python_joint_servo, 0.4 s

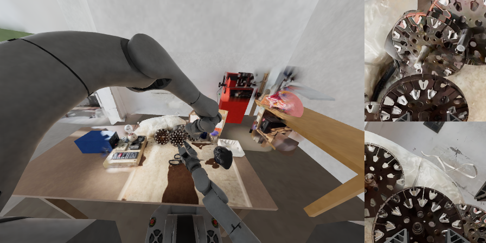R joints -85 -8 -29 -106 -31 -13 -6, 435 26 114, 94 32 -16, 35 -77 53, 33. L joints -42 -15 138 -77 -158 26 59, 483 -6 166, 63 29 -72, -36 -72 -60, 29. Base. Camera -111 26 641, 85 0 -53, 0 -100 1
right.servo_j([-1.487, -0.147, -0.509, -1.851, -0.547, -0.223, -0.100])
right.gripper.move(0.033)
left.servo_j([-0.738, -0.264, 2.405, -1.348, -2.752, 0.446, 1.027])
left.gripper.move(0.029)
base.move(0.000, 0.000, 0.000)

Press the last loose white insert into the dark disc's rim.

right.servo_j([-1.489, -0.149, -0.507, -1.852, -0.549, -0.225, -0.099])
right.gripper.move(0.034)
left.servo_j([-0.742, -0.266, 2.408, -1.348, -2.756, 0.445, 1.020])
left.gripper.move(0.030)
base.move(0.000, 0.000, -0.001)
